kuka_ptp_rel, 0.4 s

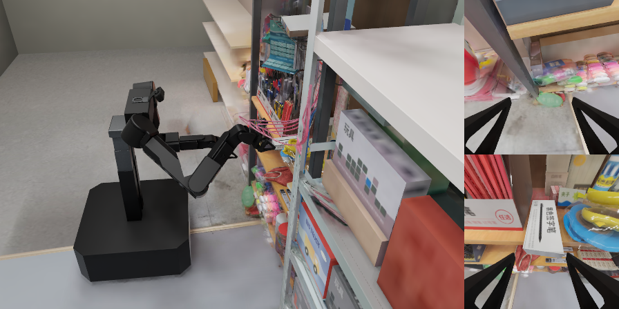R joints -54 31 37 -97 -40 -30 65, 722 -209 293, 87 12 -47, 13 -99 -2, 82. L joints 5 -7 0 85 1 0 -33, 605 261 -62, 84 7 -54, 1 -99 -12, 99. Torso joints 220. Base. Camera 370 -1813 1341, 9 82 -56, 99 -11 0

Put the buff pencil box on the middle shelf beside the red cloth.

R: PTP_REL {A1 5.70, A2 9.30, A3 -5.49, A4 -10.62, A5 -4.24, A6 -0.25, A7 1.15}
R: GRIP(84.3)
